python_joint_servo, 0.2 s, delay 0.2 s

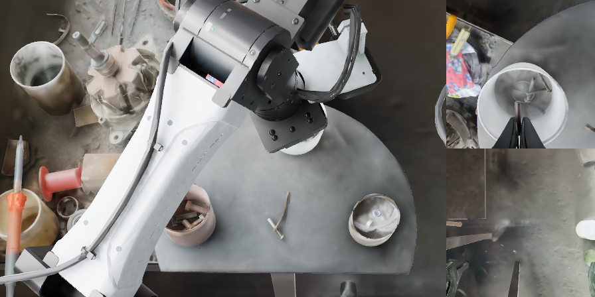R joints -13 77 97 -83 -6 -10, 277 -276 306, 47 0 -89, -2 -100 -1, 98. L joints -36 112 134 -94 -2 32, 327 0 281, 27 -15 -95, -90 -40 -19, 6. Camera 3 -8 905, 41 12 -91, 3 -99 -11
right.servo_j([-0.224, 1.350, 1.700, -1.451, -0.108, -0.181])
right.gripper.move(0.098)
left.servo_j([-0.629, 1.963, 2.339, -1.640, -0.041, 0.552])
left.gripper.move(0.006)

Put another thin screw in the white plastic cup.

left.servo_j([-0.637, 2.027, 2.333, -1.640, -0.070, 0.532])
left.gripper.move(0.001)
